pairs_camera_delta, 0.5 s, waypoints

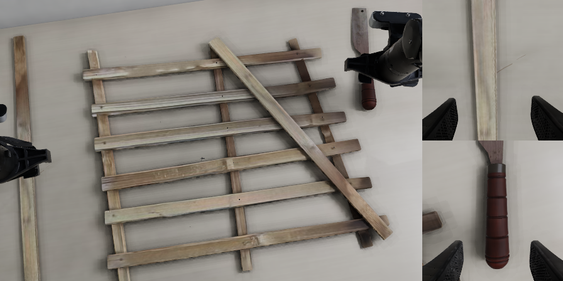R 328 -124 896, 1 14 99, 100 8 -2, 57. L -353 57 824, -2 25 97, 98 -18 7, 63. Camera 873, 0 -35 -94

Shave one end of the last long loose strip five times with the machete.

R: position x=+2 y=-10 z=-5 rotation rx=+2.1 ry=+0.6 rz=-0.2 grip=+1 | L: position x=-11 y=-5 z=-4 rotation rx=+0.1 ry=-0.2 rz=-0.3 grip=+1
